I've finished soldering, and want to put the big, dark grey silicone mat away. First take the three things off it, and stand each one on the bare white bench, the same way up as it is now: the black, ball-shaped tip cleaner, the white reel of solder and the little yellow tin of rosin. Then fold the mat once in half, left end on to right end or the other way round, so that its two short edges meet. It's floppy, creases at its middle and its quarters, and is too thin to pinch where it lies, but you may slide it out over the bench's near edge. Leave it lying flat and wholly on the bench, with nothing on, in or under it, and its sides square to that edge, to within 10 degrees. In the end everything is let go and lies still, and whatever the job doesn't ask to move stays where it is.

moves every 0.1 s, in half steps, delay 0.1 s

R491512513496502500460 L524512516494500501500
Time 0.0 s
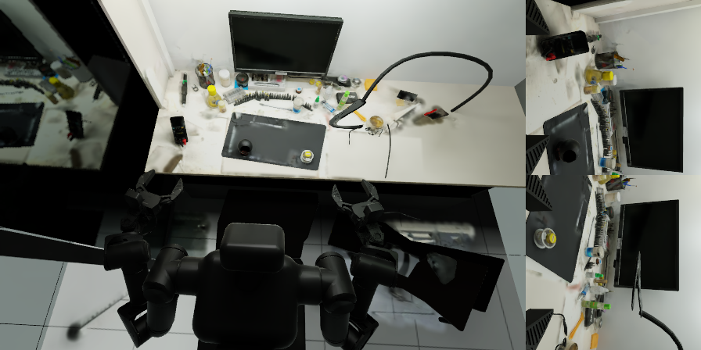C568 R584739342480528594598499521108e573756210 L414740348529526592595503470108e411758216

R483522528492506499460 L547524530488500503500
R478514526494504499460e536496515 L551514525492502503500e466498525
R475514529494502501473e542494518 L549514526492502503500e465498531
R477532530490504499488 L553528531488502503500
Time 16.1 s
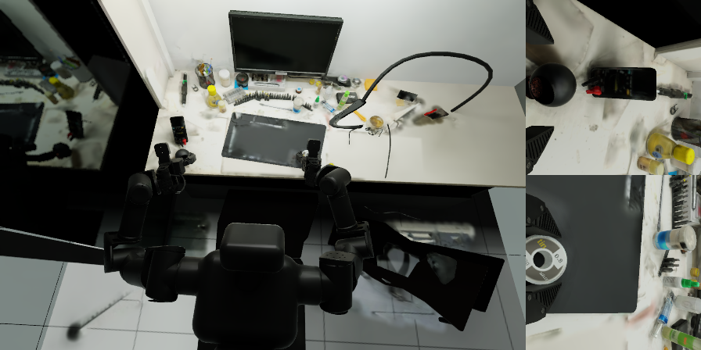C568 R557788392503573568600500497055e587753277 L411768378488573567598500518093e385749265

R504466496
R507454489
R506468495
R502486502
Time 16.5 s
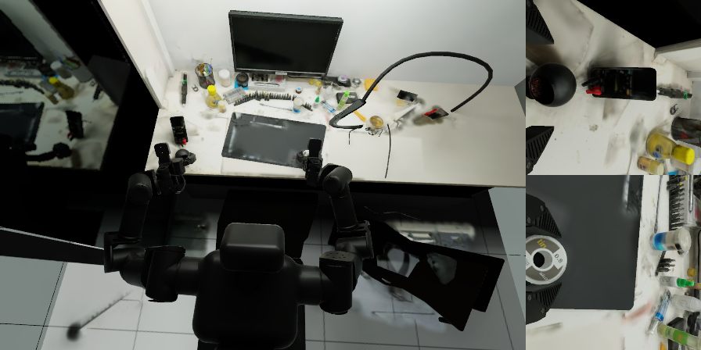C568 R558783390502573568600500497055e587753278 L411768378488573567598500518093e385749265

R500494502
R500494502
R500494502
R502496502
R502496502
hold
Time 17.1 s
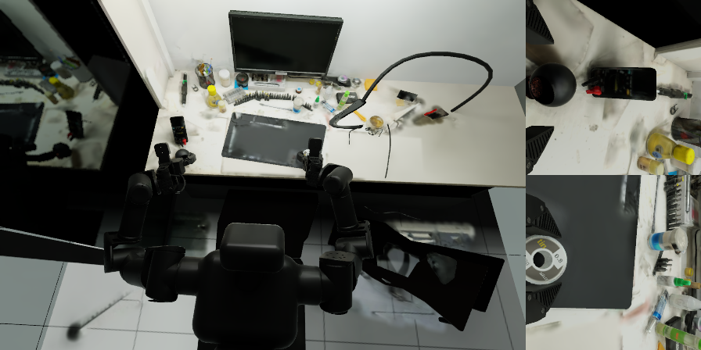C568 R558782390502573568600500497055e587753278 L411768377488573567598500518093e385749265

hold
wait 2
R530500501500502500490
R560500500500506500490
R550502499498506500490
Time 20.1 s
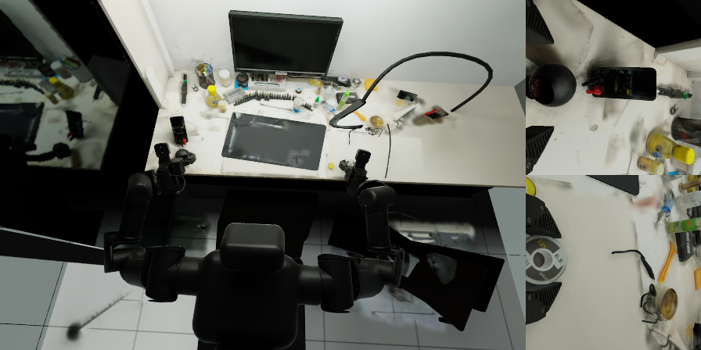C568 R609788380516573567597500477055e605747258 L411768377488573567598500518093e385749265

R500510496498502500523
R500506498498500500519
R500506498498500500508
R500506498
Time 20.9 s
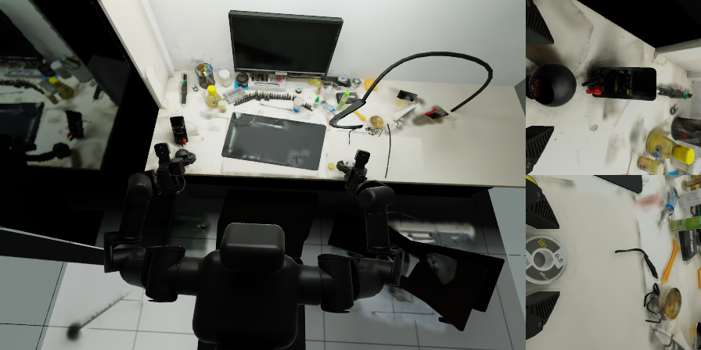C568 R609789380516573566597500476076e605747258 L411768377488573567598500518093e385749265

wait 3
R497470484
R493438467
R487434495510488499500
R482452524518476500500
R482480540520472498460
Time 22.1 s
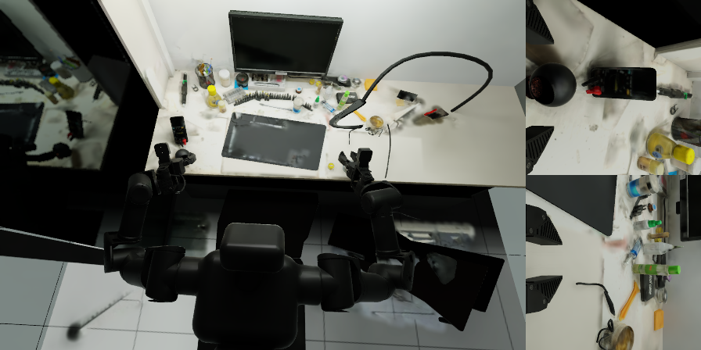C568 R601777389494558581600503505033e611741254 L411768377488573567598500518093e385749265

R480512564514476499473
R481506556512480499489
R481506556508486501500
R480510564508490501500
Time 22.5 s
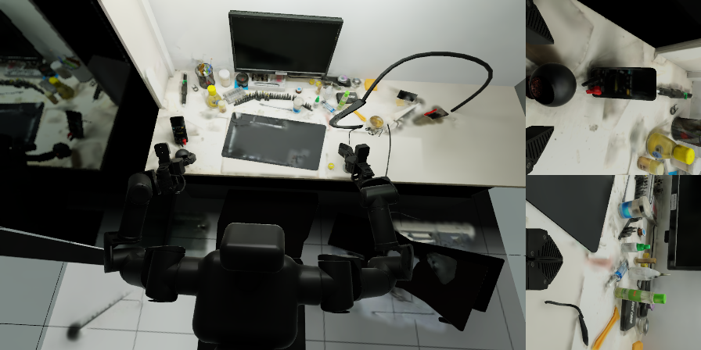C568 R596780403480550584597501523000e610740262 L411768377488573567598500518093e385749265

R476510571508490499500
R484504544504492500500
R484504544
R485508554e462510550
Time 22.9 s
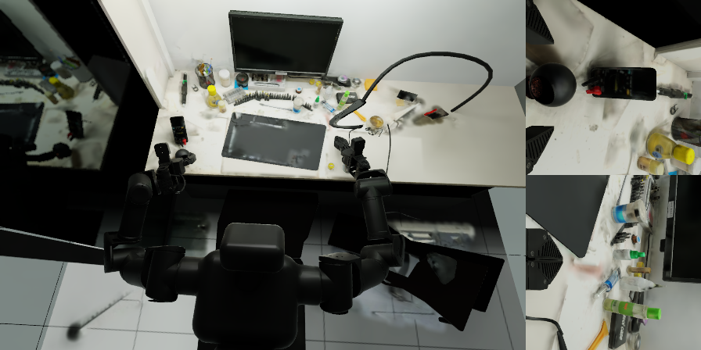C568 R594783413476548584596500527000e605742272 L411768377488573567598500518093e385749265

R477508552
R484504544
R490500527
R490500523
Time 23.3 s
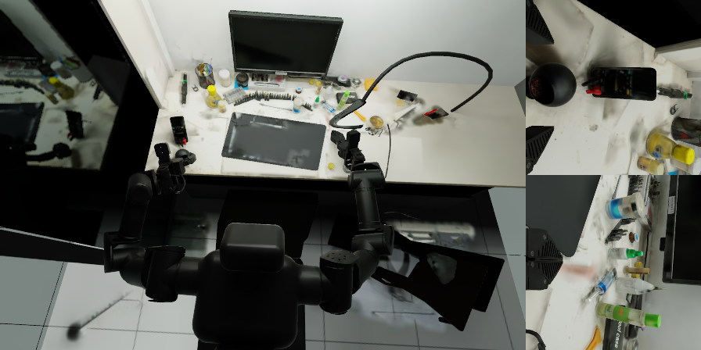C568 R590785422476548584596500528000e599742280 L411768377488573567598500518093e385749265

R492502523
R492502521
R494500517
R493500515
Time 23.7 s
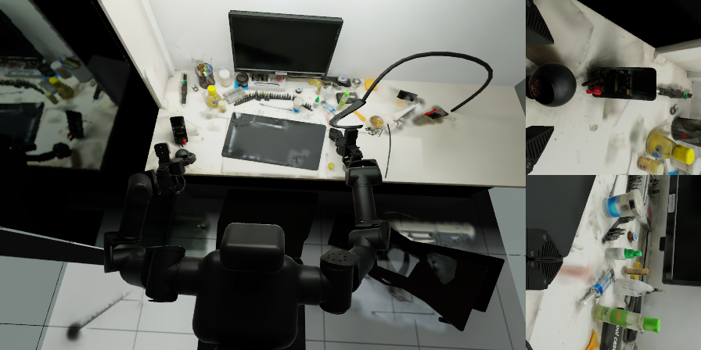C568 R589786425476548584596500528000e597742284 L411768377488573567598500518093e385749265

R493500515
R495500514
R495500514
R497498510
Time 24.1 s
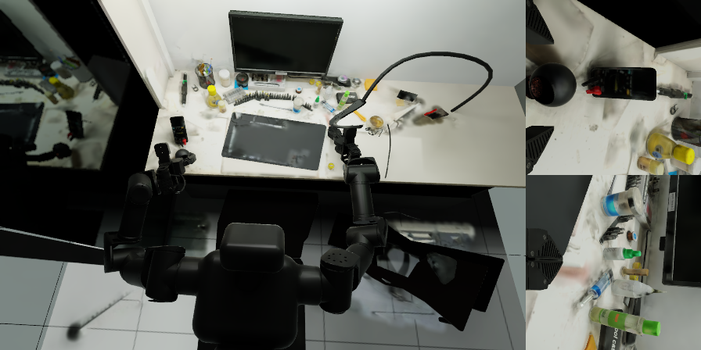C568 R588786428476548584596500528000e595742287 L411768377488573567598500518093e385749265

R496498504
hold
hold
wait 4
R500508500 L507500513498502500460
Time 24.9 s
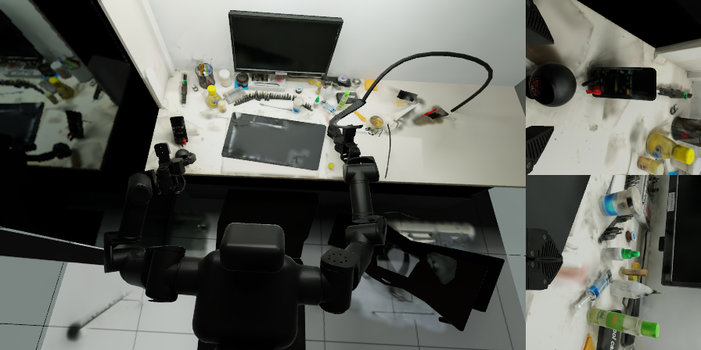C568 R588786429476548585596500528000e594741288 L411768377488573567598500518093e385749266

R500516500 L515498527498502500460
R494522499 L520494540500504500460
R488518499 L527494548500504500460
R480514500 L531496551498504500460
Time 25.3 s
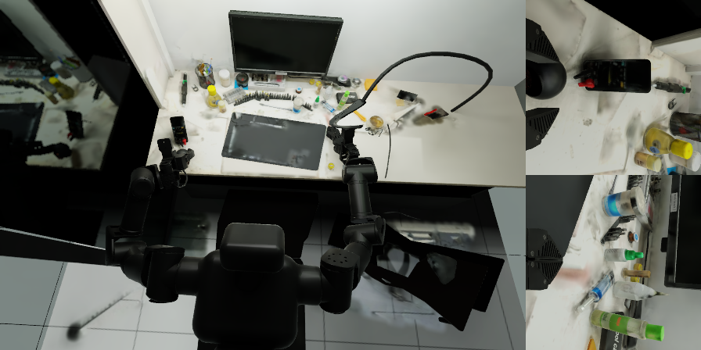C568 R587789429475547585596500528000e593742288 L414768383489573567599500516050e386748272

R476512498 L531496553498506500460e513484557
R460510498 L529498554500506500471e515484553
R443512495 L527500554500504500485
R435512494 L533504553498504498500
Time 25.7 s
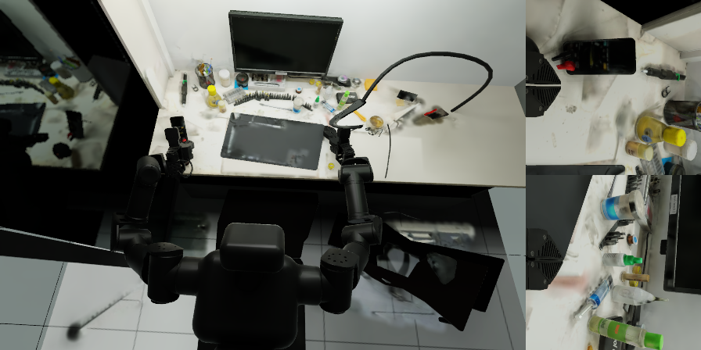C568 R582789430477547585596499527000e591743288 L420768394491574567599500513001e389745283

R437514494 L533506553498506500500
R435514492 L531510551498506500500
R435516492 L531512549
R441516491 L529514550498504500500
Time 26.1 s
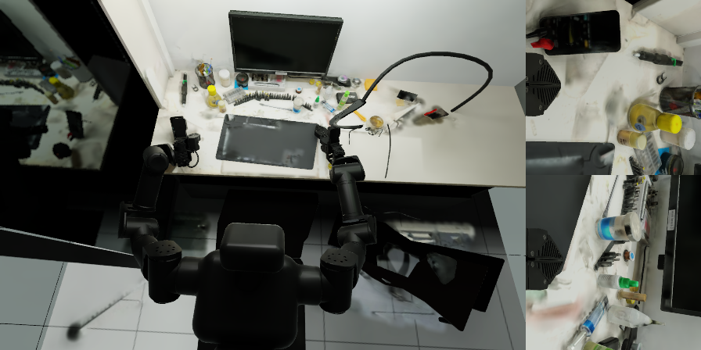C568 R571788430476546586596499527000e588746288 L426770405493575566600500509000e395743292

R441516491 L531514551498506498500
R441516491 L529514552498506500500
R441516491 L531516549498506500500
R443516493 L533516549
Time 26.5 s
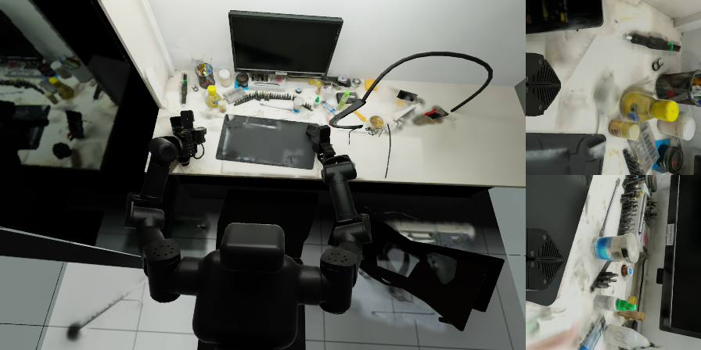C568 R560788430476546586596499527000e584748289 L432774417497576565600500505000e401739302

R441516491 L529514550498504500500
R461504492e480512498 L531514549498506500500
R481492492e492506497 L527512552
R482482504496506500500 L529514550498504500500
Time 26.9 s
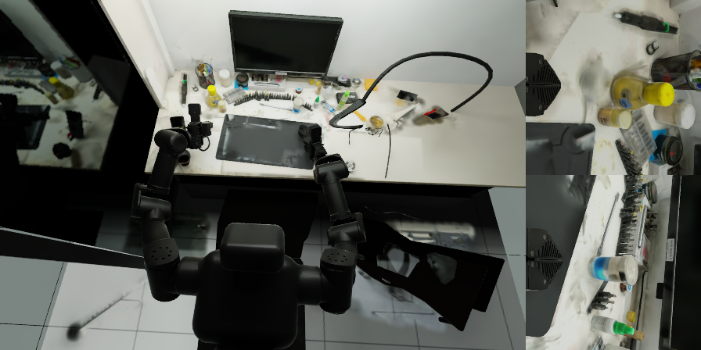C568 R552788429475547584596500528000e579749290 L438777427498576565600500502000e408734309

R469472517496512500500 L531516549498506500500
R442476528490510501500 L524512546
R435488532484512498500 L522512538498504500500
R437494530484512498500 L519510532
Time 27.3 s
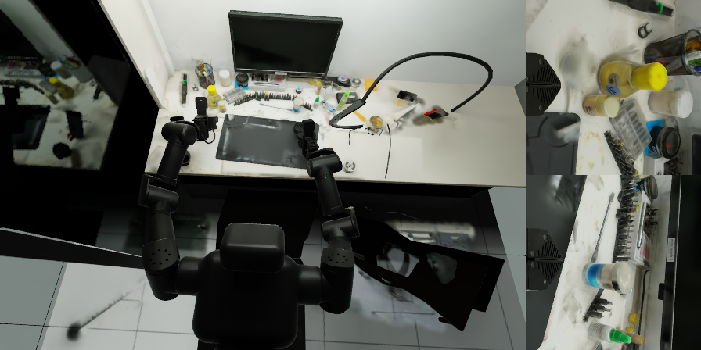C568 R544786433484555582598500519000e571746296 L443780436501577564600500498000e416728316

R442494528484506498500 L511510529
R458500522482504496500 L510514523498502500500
R468496519484504498500 L508516519
R473496517488502499500e478444542 L506510518
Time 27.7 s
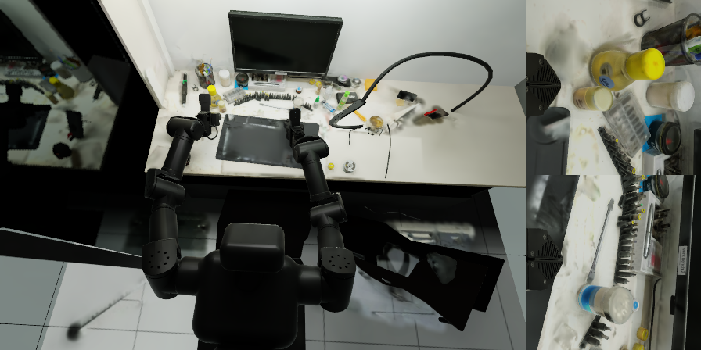C568 R535786437488564576599500516000e561738306 L445783441502577563600500497000e421723320

R485498511492502499500e493456531 L505508512500502500500
R495498511493502495500 L503506508
R491500507492502497500 L501506506
R485498507494502499500 L503506506
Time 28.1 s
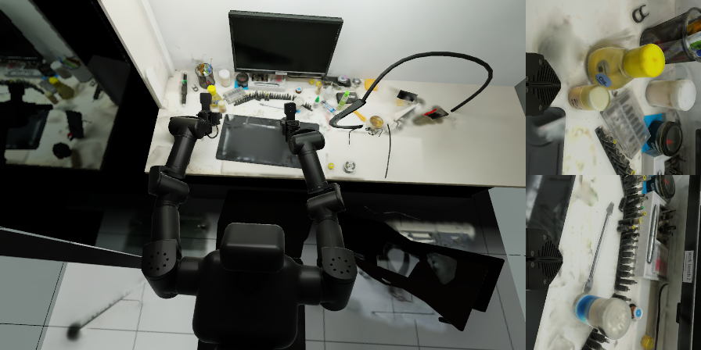C568 R530787439490570571599500514000e557729313 L446785443503578563600500496000e425720322

R489498507494502499500 L503506508
R490500505494500499500 L503504508
R489498507494500499500e484456520 L503504506
R492498505e487460515 L502504504500502500500
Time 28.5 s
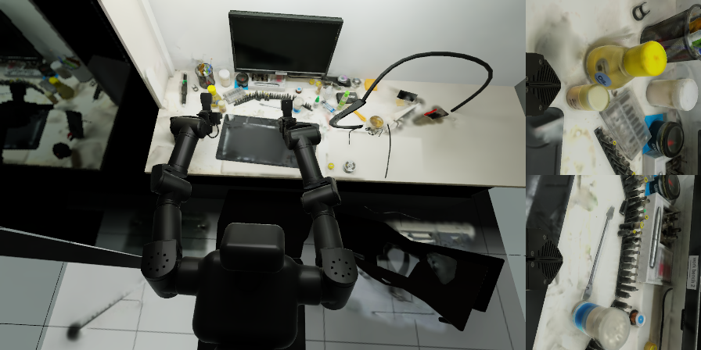C568 R527787440489573568599501514000e552723316 L446786444503577563600500496000e427719323

R504496504 L502502502
R506500501
R506502499 L504496502
L504498502
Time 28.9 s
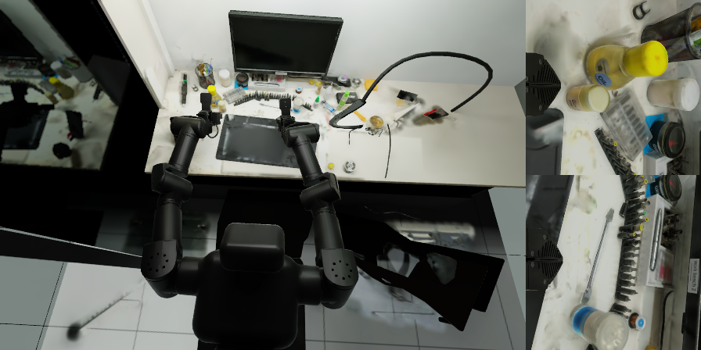C568 R527787441491573568599500514000e551719317 L446787444503578563600500496000e428718323

L504498502
hold
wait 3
R511500507502506500500 L526498502508502499500
R521500514506514501500 L555496503516506499500
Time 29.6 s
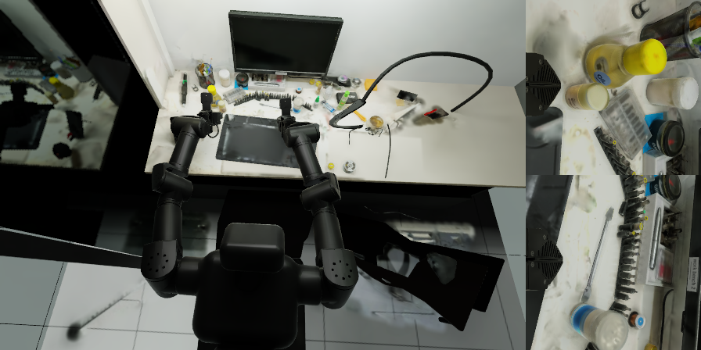C568 R528786441492573568599500512000e551719317 L448785445503576565600500495000e428720322

R526500516508516501500 L561502506518508498500
R521506510506514501500 L545504514518506498500
R517508506504510502500 L536504515514506499500
R513506505502508502500 L531506509510504499500
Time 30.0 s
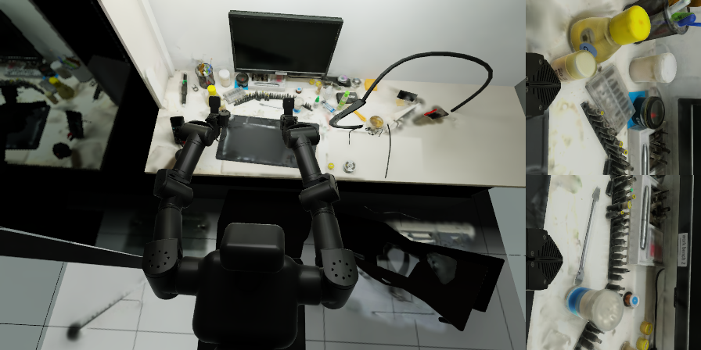C568 R533786444498569572600500503000e551720317 L457785448507568573600500491000e428726320

R508506501 L516504504
R504502504502504500500 L509506505504502500500
R507498505 L505504514
R506500503502504500500 L505506514504502500500
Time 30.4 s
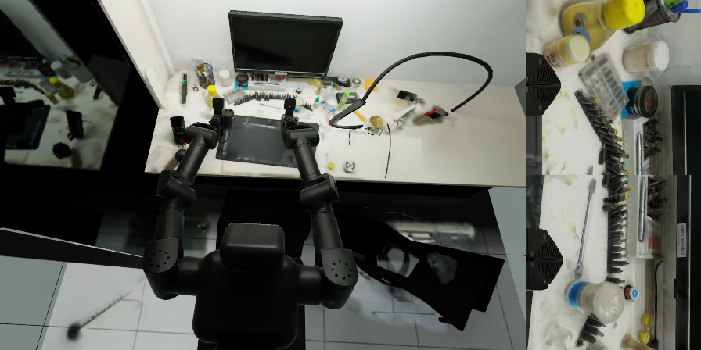C568 R535786445501568573600500499000e550720317 L461786450509564576599500489000e430727319

R506500503 L505500512
R504502502500504500500e500488504 L501504510504500500500
R504500504 L505500512
R513496505504502496500 L505504510504500500500
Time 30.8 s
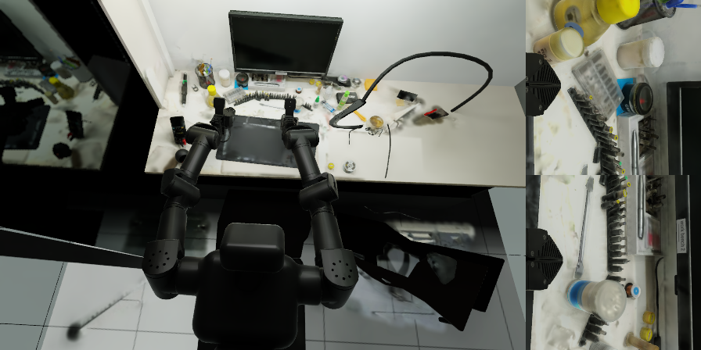C568 R535787446502568574600501496000e549719317 L462786452510561578599500488000e434726320

R504498504 L501502508
R500504500e500496502 L498504500
R500504498
R506498501
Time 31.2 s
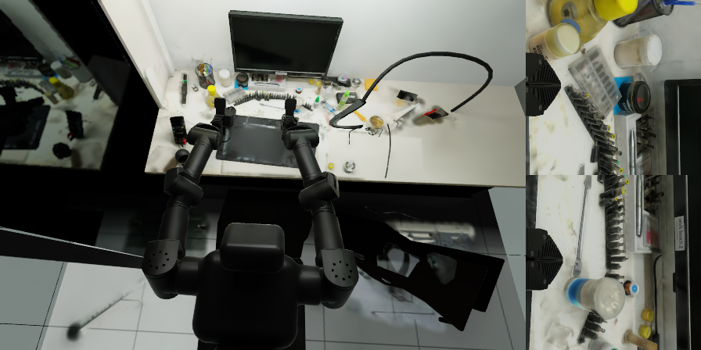C568 R536787446503567574600501495000e550719317 L463786454510560580599500487000e436725321

L496506498
R496502498 L496504498
R500504498
hold
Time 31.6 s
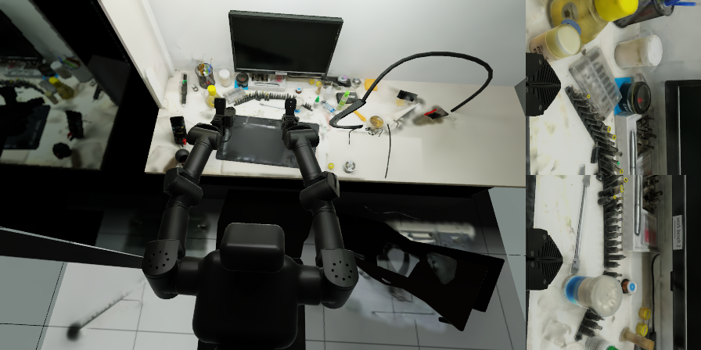C568 R536786446503567574600500495000e550719317 L463786453510560579599500488000e436725321

hold
hold
hold
R500510500 L498510500498500500500
